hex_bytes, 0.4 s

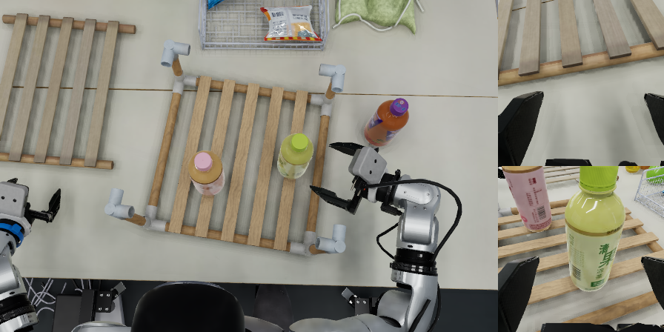R 135 808 219, -84 35 42, 45 1 89, 82. L -417 899 202, 10 55 83, 96 15 -21, 82. Camera 947, 0 96 26, 100 0 0

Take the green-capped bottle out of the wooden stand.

80A853A02800800800000800800800800800800000
